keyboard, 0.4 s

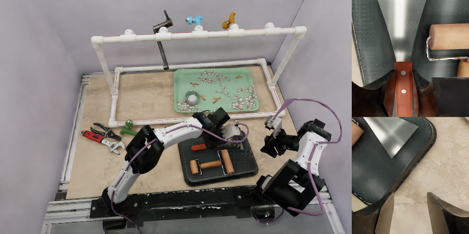R 368 855 367, -54 71 46, 66 1 75, 45. L 153 917 402, 44 90 7, 16 0 -99, 22. Camera 971, -2 86 51, 100 2 0

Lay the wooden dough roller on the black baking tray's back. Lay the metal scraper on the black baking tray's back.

L> w1 x22
